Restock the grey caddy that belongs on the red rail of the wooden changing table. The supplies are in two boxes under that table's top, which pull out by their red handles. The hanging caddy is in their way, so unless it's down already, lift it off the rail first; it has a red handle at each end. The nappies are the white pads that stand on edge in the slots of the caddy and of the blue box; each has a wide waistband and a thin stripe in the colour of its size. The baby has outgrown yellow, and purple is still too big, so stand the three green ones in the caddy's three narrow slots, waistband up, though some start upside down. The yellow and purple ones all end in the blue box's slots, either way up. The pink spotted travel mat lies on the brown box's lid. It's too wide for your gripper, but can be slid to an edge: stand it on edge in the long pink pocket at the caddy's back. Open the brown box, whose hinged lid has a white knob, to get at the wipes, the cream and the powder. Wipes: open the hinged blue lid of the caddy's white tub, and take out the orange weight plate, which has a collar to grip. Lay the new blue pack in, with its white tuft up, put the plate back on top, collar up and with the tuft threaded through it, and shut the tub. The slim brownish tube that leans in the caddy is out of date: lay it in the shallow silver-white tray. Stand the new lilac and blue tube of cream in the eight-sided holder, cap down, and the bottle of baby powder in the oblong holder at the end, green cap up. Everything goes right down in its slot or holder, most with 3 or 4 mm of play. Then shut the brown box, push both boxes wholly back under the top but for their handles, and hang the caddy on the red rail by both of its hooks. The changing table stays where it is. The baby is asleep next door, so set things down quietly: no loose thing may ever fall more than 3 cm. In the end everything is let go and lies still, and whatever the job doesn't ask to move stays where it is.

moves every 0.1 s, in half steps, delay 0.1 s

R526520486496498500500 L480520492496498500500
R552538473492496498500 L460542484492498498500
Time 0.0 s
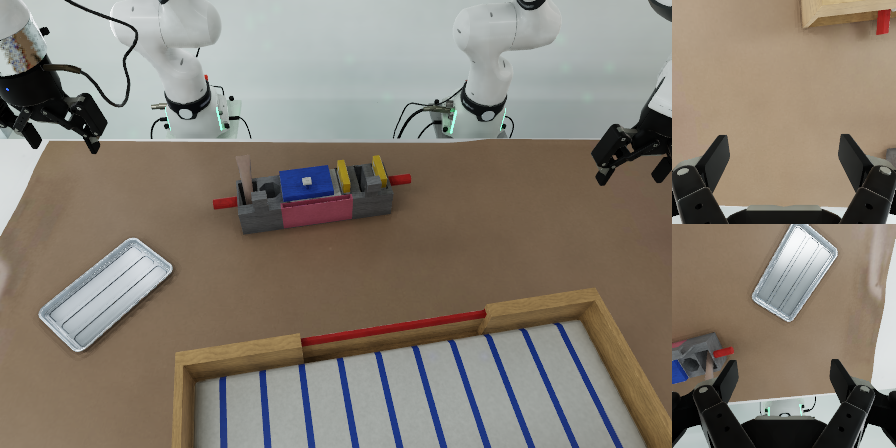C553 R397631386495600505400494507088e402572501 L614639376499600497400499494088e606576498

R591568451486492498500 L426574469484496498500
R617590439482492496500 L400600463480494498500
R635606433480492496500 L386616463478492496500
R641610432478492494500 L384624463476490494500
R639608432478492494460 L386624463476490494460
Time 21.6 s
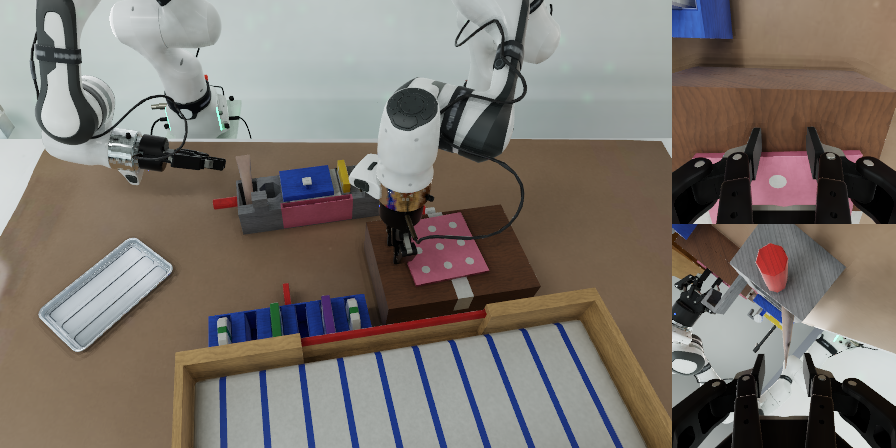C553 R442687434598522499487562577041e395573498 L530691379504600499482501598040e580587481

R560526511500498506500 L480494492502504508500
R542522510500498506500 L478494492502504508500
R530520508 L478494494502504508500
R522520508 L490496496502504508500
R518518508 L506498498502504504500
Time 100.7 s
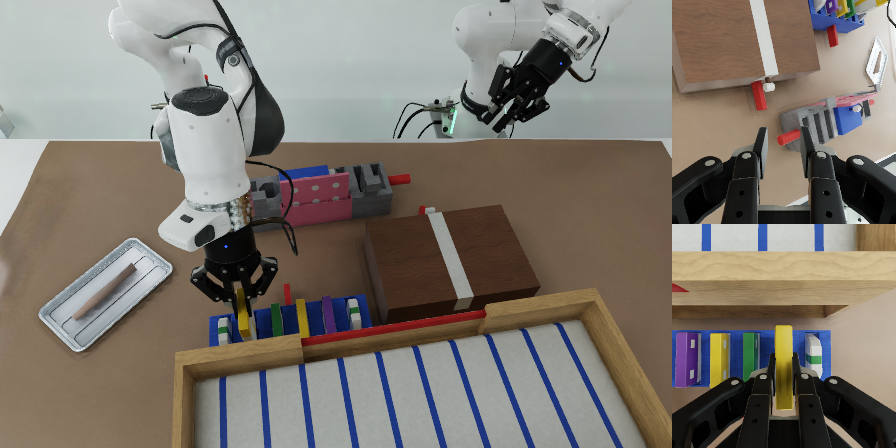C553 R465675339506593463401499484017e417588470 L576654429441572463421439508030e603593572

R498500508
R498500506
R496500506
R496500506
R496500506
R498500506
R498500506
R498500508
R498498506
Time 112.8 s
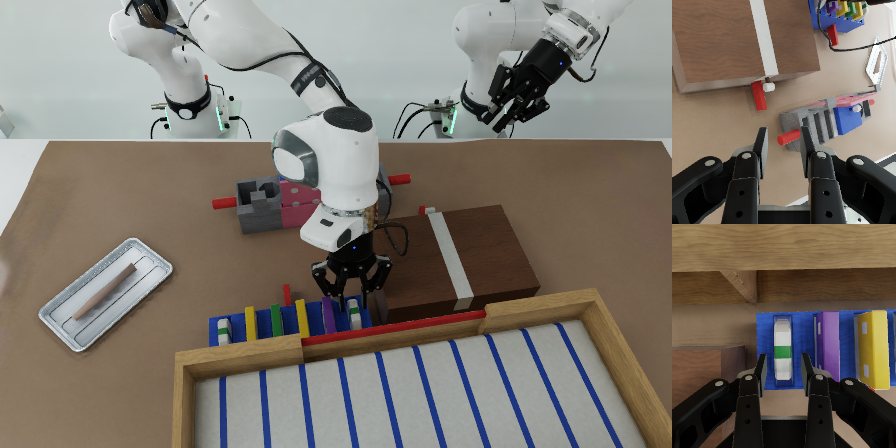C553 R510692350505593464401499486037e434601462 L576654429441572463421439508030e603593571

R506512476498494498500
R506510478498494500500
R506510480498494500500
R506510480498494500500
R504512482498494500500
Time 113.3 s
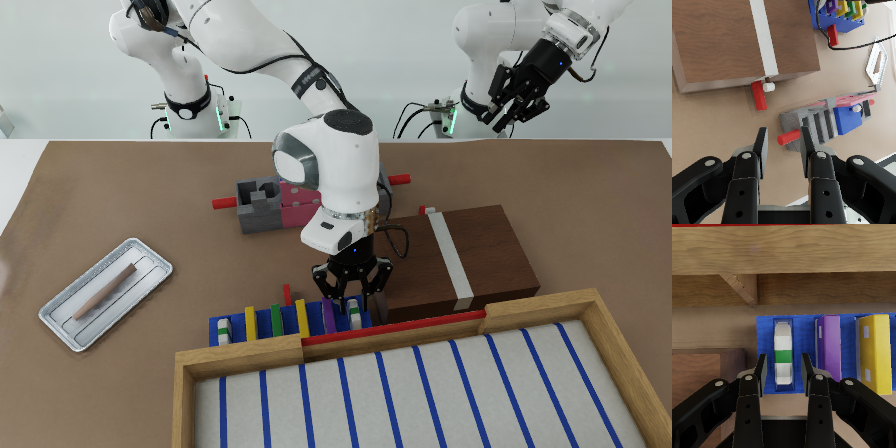C553 R510692349505593464401499485037e434602462 L576654429441572463421439508030e603593571

R504510486
R506506492
R506500498
R504496502
R502494504
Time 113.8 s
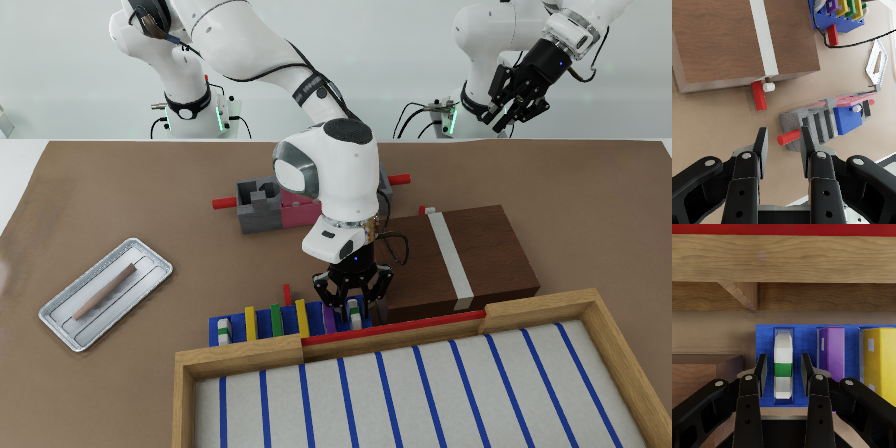C553 R510694346505593463401499483037e435604460 L576654429441572463421439508030e603593571

R500496506
R500498506
R500498506
R500498506
R500498506
R498498506
R498498506
R496498506
R496498506
R496498506500500498464 L472500484500496512510
R496498506500500498464 L444500465500494524510
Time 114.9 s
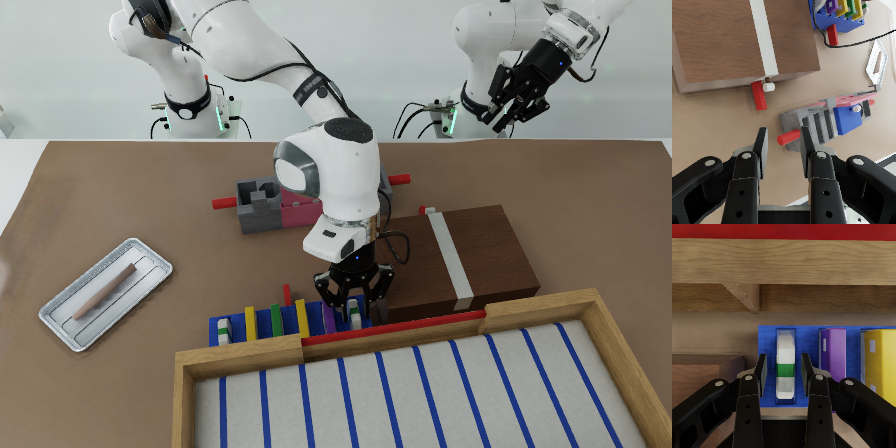C553 R511694346506593463402499483035e435604460 L576654428440571463422438508030e605591569

R496498506500500500466 L403504441500492540510
R496500506502500500482 L373512425501492550500
R498502506502500500484 L351518412503490556500
R498502504500500500484 L343522404505490560500
R498502502500500500484 L343518396505490562500
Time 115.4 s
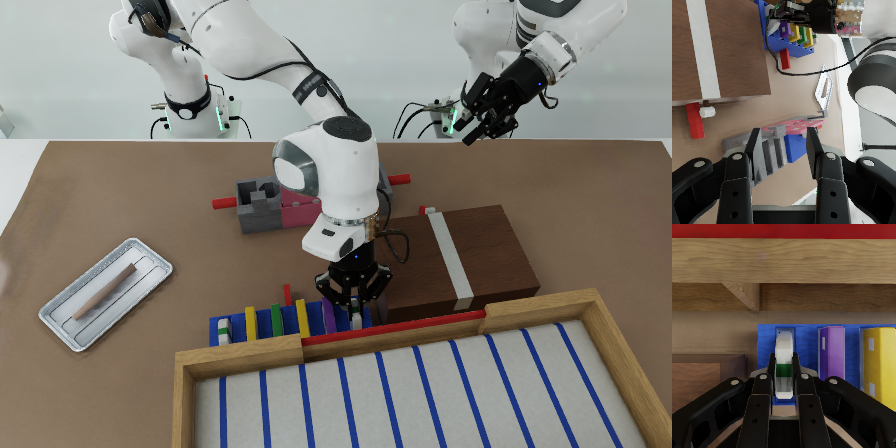C553 R511693347506593463401500483017e435604461 L556652418424548456444417505040e611584558

L345516388503488562500
R498484502 L351514384503488560500
R496468504 L351510386503488560500
R496446504 L381508405501492548500
R496430504 L409506425502494536500
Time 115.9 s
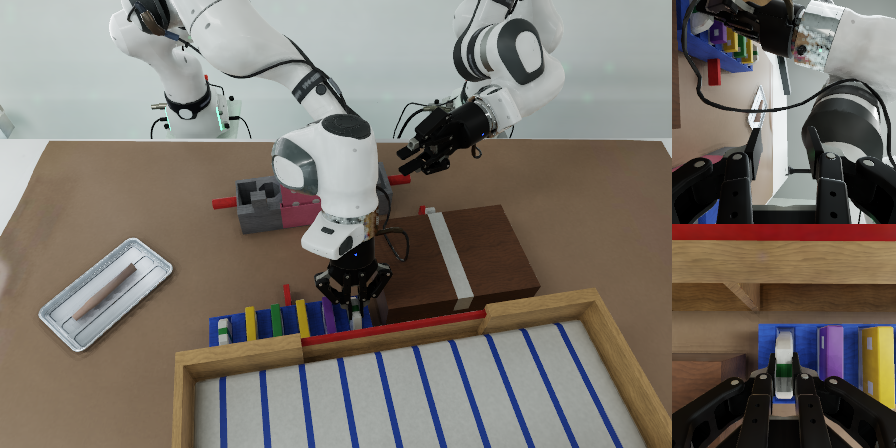C553 R511692347507592462401500483017e434603461 L528653400415514450483401501040e609574525

R496406504 L439502451500498524500
R498388502 L456492472498498518500
R486386520504512492490 L470486488498500514500
R474390536506524484490 L476484498498500510500
R453412563504534462490 L482484504498502506500
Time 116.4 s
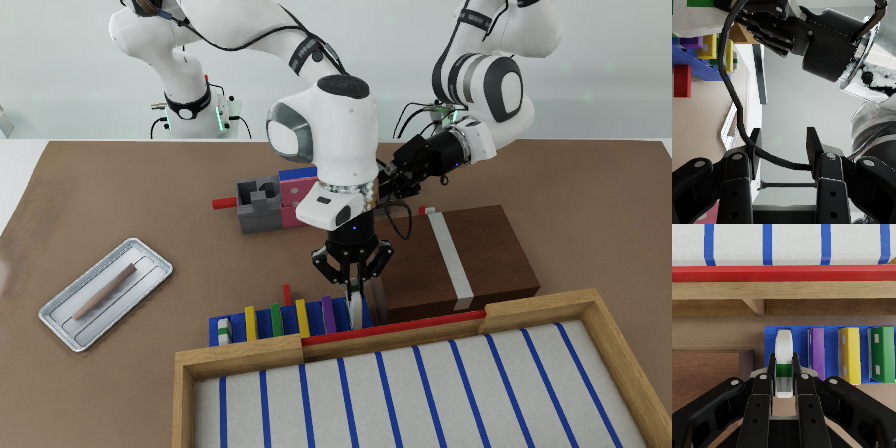C553 R510675348508592462401502485017e431596467 L518656391415503447498400499040e602574508

R433436589505542446490 L486486506
R427456599503534428490 L488488506
R427468599503524426490 L488488508
R435480579499514446490 L488490508
R451484561498506458490 L490492508
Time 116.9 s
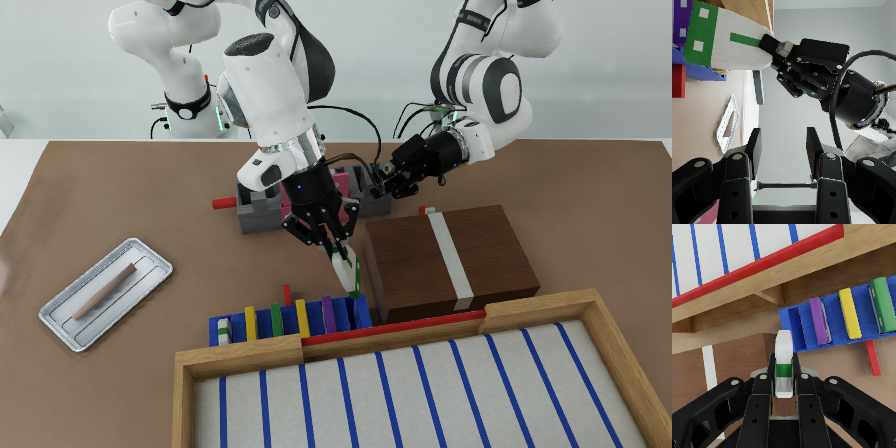C553 R500663362540583461411544504017e418581481 L517655391415501447499400500040e601574507

R474484544496500464490 L494494504
R490480534496496460490 L498496502
R492476524494494460490 L502496500
R492474524497492454490
R498468518496492460490
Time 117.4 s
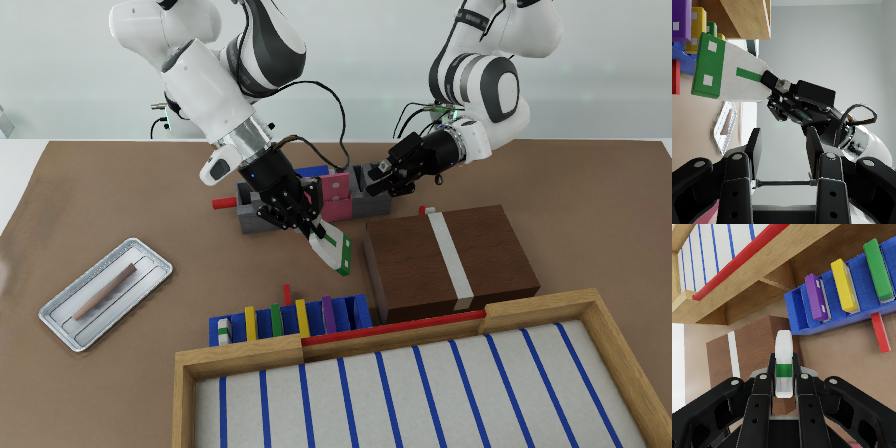C553 R493663369560570460425566505017e413576491 L516654391415500448500400500040e601574507

R500460526499486446490
R502452532501482432490
R498446538501478418490
R490444536501476414490
R486442532501476412490
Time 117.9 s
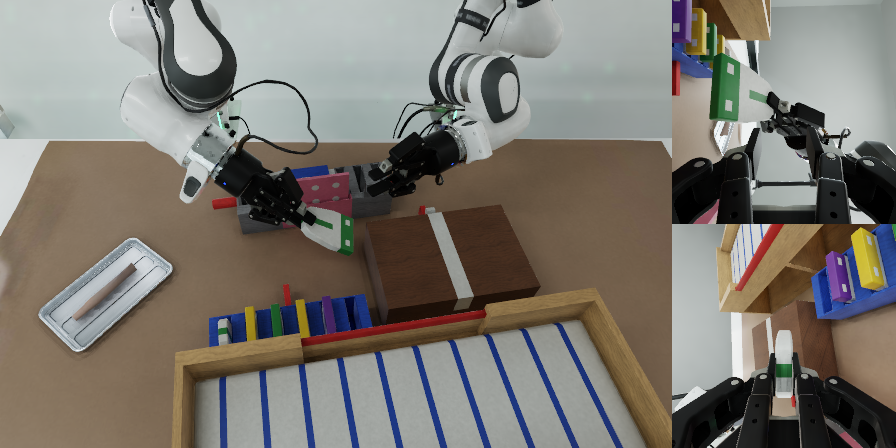C553 R490662376583545466453588502017e410574494 L516654391415500448500400500040e601574507

R492446524499478424490
R498454516499482436490
R508466502499486452490
R516470496498488462490
R518474488498490474490
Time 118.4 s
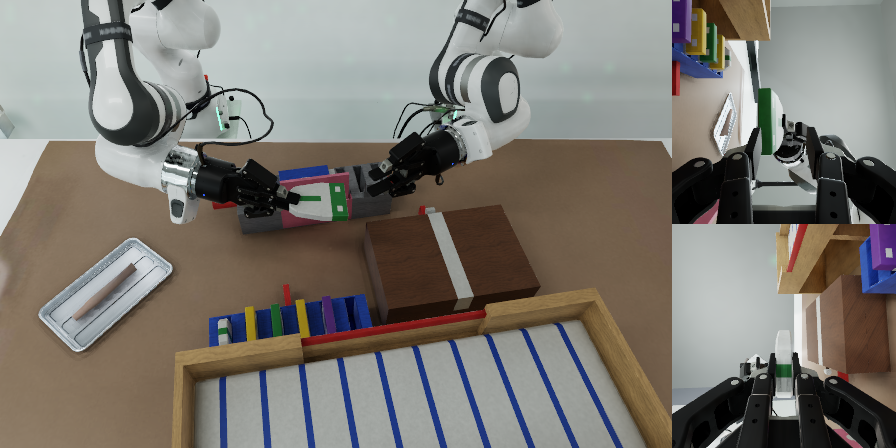C553 R485657382596510475490600501017e405575490 L516654391415500448500400500040e601574507

R518474486498492482490
R514474482496494488490
R514472480496494488490
R514472480496494488490
R514472480496494488490
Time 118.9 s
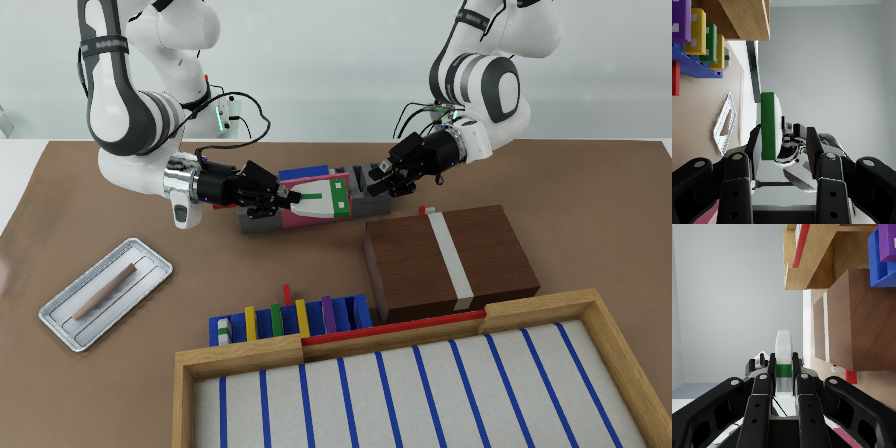C553 R486657383597505477495600502017e405576487 L516654391415500448500400500040e602574507

R512478478496496492490
R510488480498498494490
R508496486
R506500494
hold
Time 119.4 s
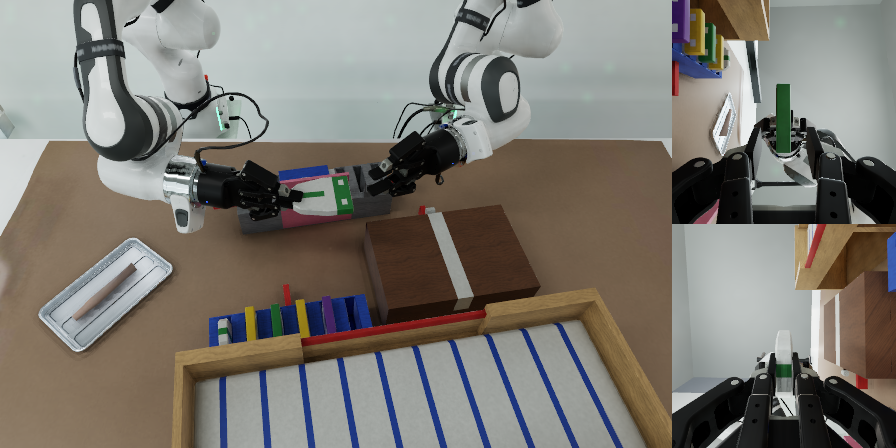C553 R487654381598500479500600500017e404577485 L516654391415500448500400500040e602574507

R502500504
R502498506
R500498506
R498498504
R498498504
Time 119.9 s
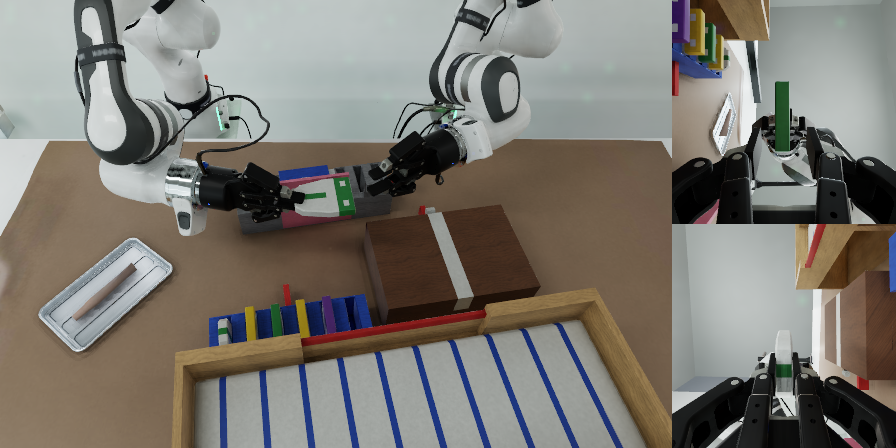C553 R488654380598500479501600500017e404578484 L516654391415500448500400500040e602574507

R496498504
R498498504
R498498504
R498498504
R498498504
R498498504
R498500504
R498502504
R498504504
R498504504
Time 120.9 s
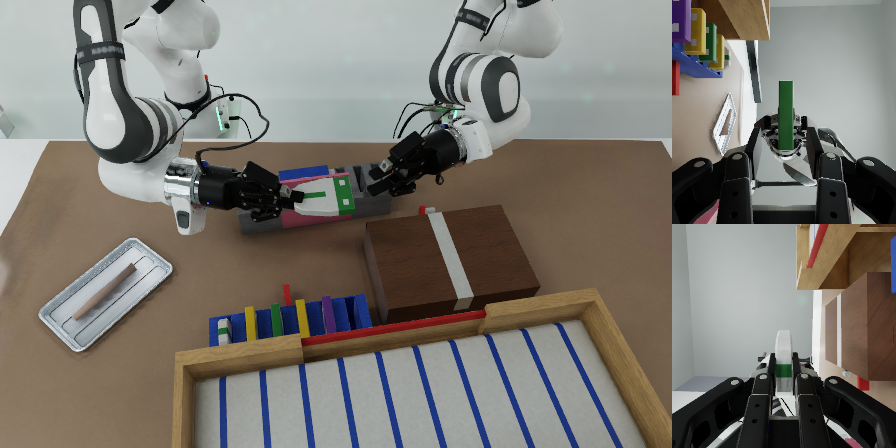C553 R488653380598500479500600500017e404577484 L516654391415500448500400500040e602574507

R498504504
hold
hold
hold
hold
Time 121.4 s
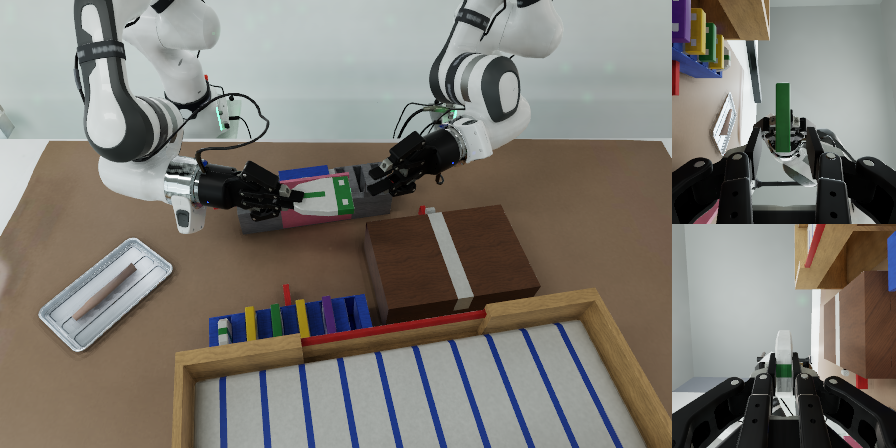C553 R487654381598500479500600500017e404577485 L516654391415500448500400500040e602574507

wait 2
L482500490
L466500480500504500500
L466500480
L458502468
L456508462
L452514457
L456516458504502498500
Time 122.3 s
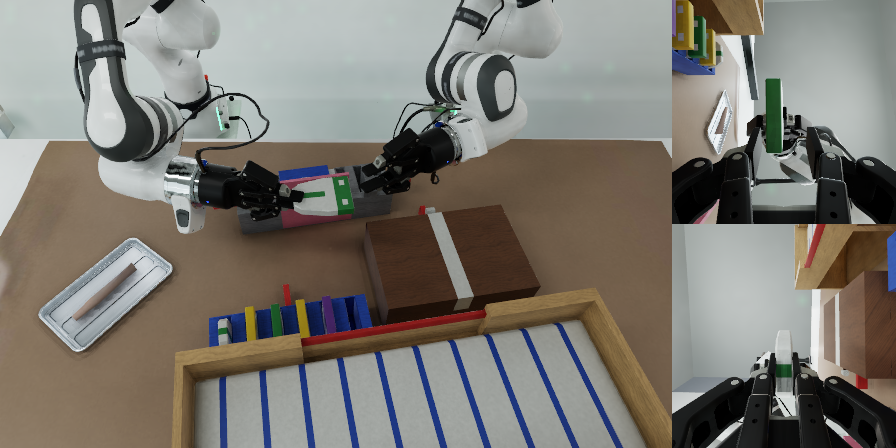C553 R487654381598500479500600500017e404577485 L512652391414499449500400502040e601574507

L458518460
L460516462
L462516464
L462516466
L462516466
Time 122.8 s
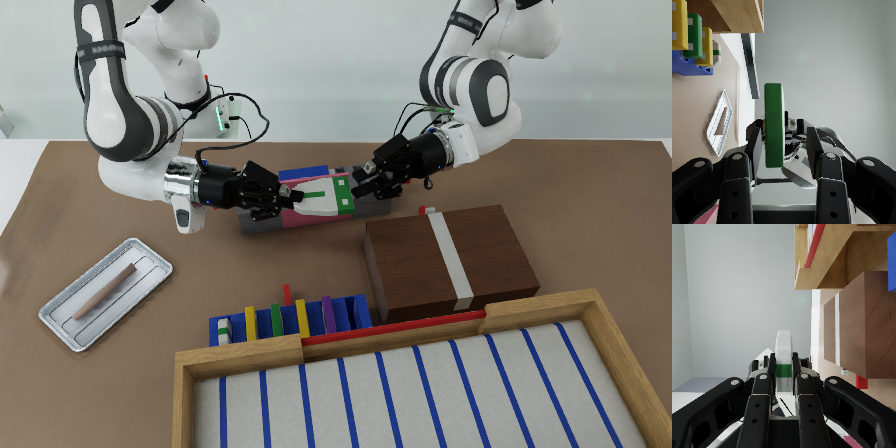C553 R487654381598500479500600500017e404577485 L508652388413499451499400502040e599575503

L464514466
L470514468
L476514472
L480514474
L482514476
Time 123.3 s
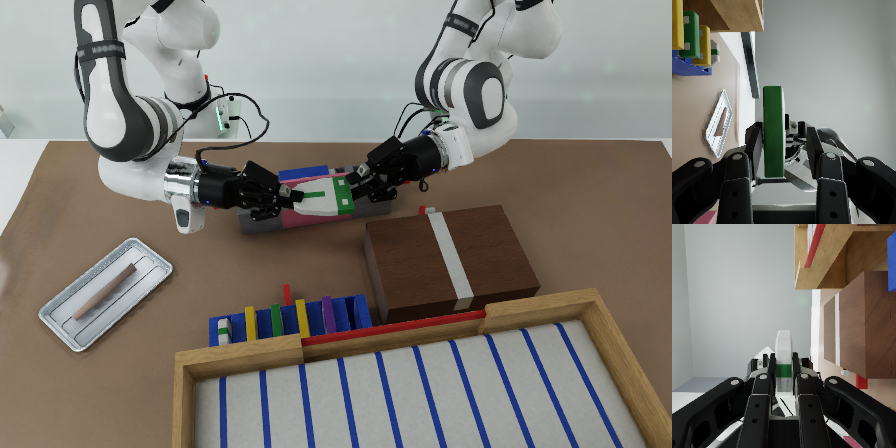C553 R487654381598500479500600500017e404577485 L506652387413500451499400502040e597575501

L482514478
L488510482
L494506488
L502500494
L506496500
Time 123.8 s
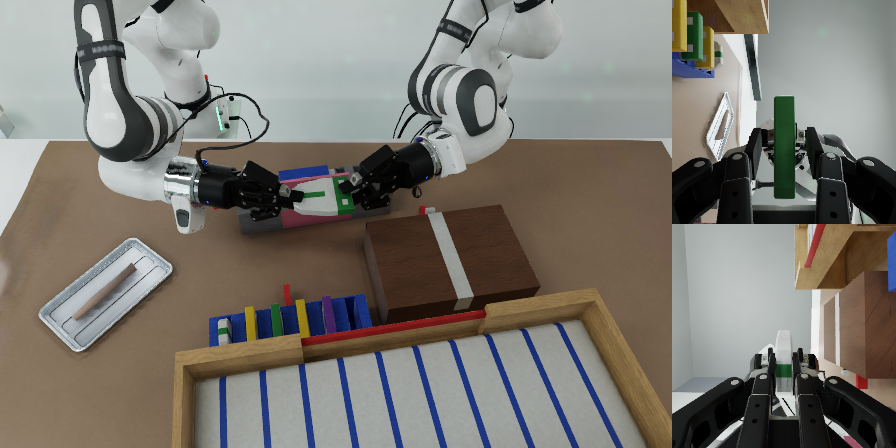C553 R487654381598500479500600500017e404577485 L503654384413501450499400500040e595576498

L508494504
L506494504
L504494506
L504494508
L502494508
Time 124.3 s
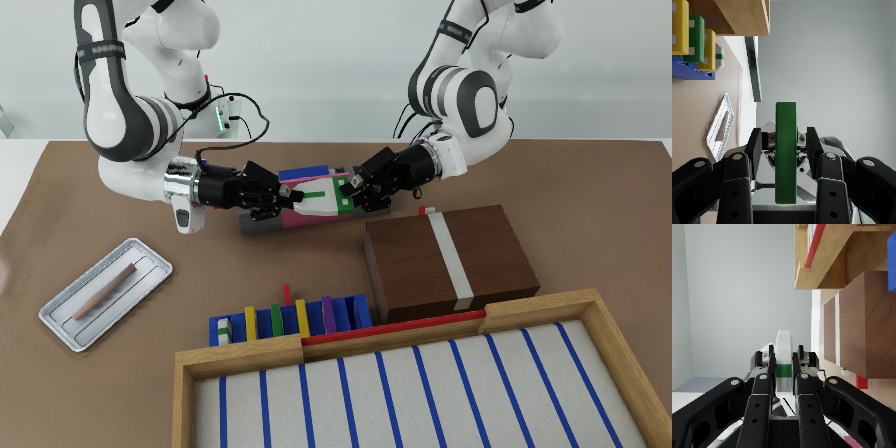C553 R487654381598500479500600500017e404577485 L503654383414501450499400500040e595577497

L504494508
L504496508
L504498506
L504500506
L504502506
L504502506
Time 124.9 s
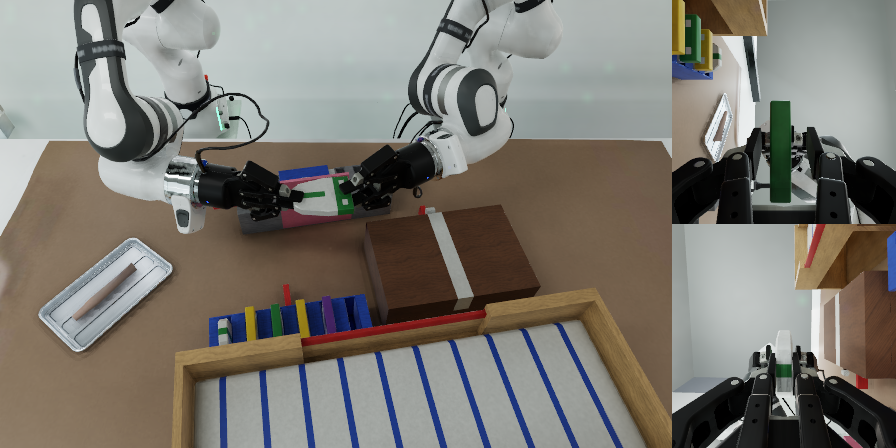C553 R487654381598500479500600500017e404577485 L503653383414500450500400500040e595576498

L502502504
hold
hold
hold
hold
L498500500500500500460
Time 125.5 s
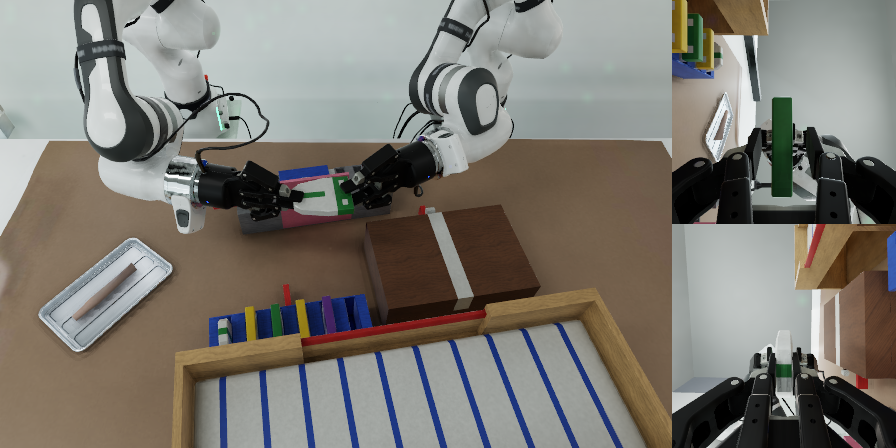C553 R487654381598500479500600500017e404577485 L504654384414501450499400500040e596576498

L498500500500500500460
L498500500500500500460
L498500500500500500475
L498500500500500500483
L498500500500500500483
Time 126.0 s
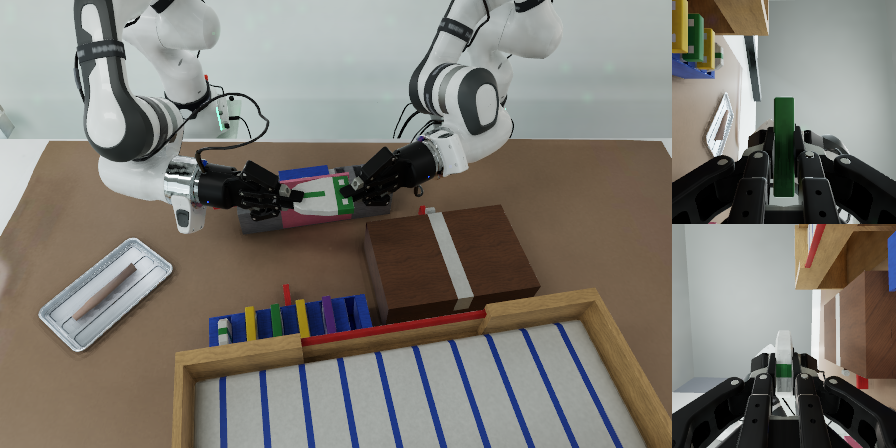C553 R487654381598500479500600500017e404577485 L504654384414501450499400500017e596576498

L498500500500500500483
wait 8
R502500500500500500518
R502500500500500500518
R502500500500500500518
R502500500500500500509
R502500500 L504500496
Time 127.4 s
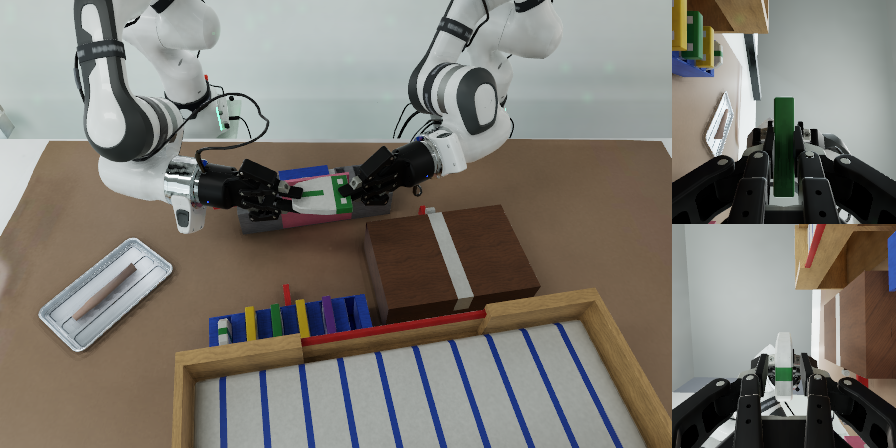C553 R487654381598500479500600500035e404577485 L503654384413501450499400500017e596576498

R500500498 L504500496
R500500498 L504500496
L504498496
L504498496
L504498496
L504498496
R476502504 L504498496
R452502509
R426514501496500524500 L510496506500500498490
R406524497491498546500 L518496514502500496490
R404536483487496576500 L524486532512502480490
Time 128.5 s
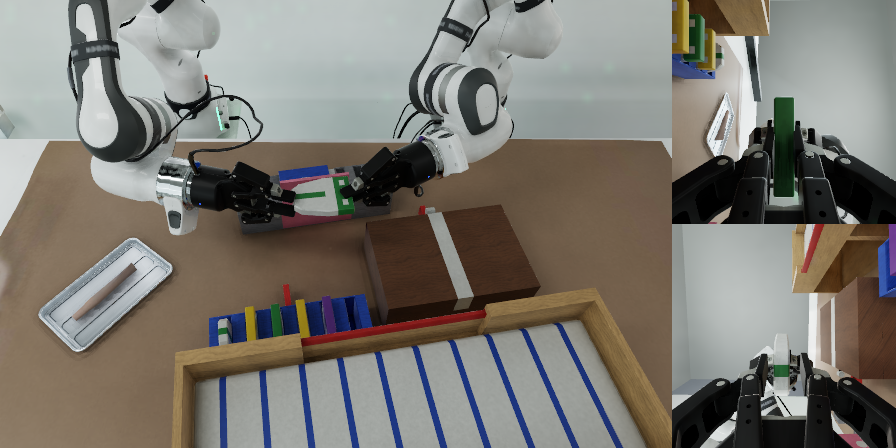C553 R483656379597504478495600499035e404577486 L504654384414501449499400500017e596576499

R414534469485498594500 L527478550522504464490
R426532457481498606500 L529464572533508446490
R437532453479498610500 L523450582535508440490
R462522472483498576500 L515450566526504454490
R462530470485496576500 L511462560522504458490
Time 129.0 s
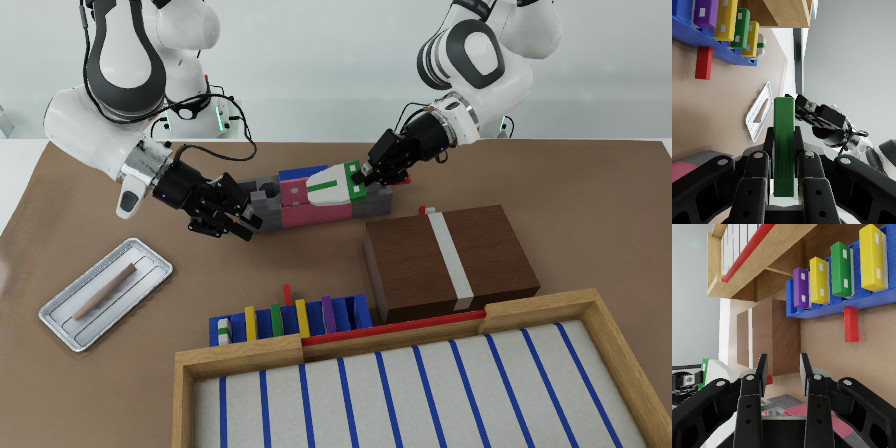C553 R467663371578557475440579491035e405574493 L510651391417533455473406482017e601574511

R468530486491496550500 L507486550518506464490
R450542471489498566500 L511502554522508460490
R464532480493496548500 L513508552520506462490
R460538472491496558500 L519506568523508454490
R472534474493496548500 L523510564518508460490
